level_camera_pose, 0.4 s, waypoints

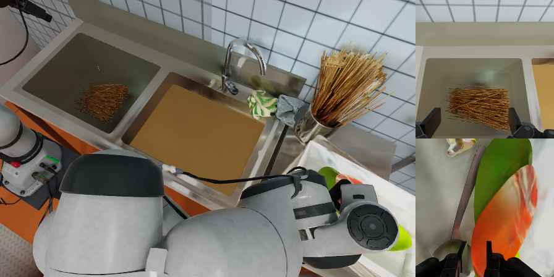R 401 737 103, 41 90 14, 68 -41 61, 30. L -533 557 715, 24 88 41, 88 -2 -48, 90. Camera 1208, 0 90 45, 100 0 0
R600684276541590514568459561030 L367639429524588541588498452090

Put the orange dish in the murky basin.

R601686274541591511568462562000
